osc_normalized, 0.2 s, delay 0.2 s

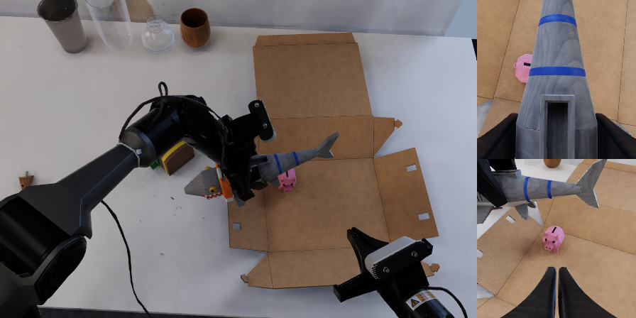R 199 -187 180, 79 43 -43, 48 -88 0, 1. L 326 -23 143, 3 -53 -85, -95 -27 13, 54. Camera -3 3 857, 44 1 -90, 5 -100 2

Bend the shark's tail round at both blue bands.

[0.000, 0.000, 0.000, 0.000, 0.000, 0.000, 0.98, 0.028, -0.044, -0.010, -0.007, -0.110, -0.199, 0.25]
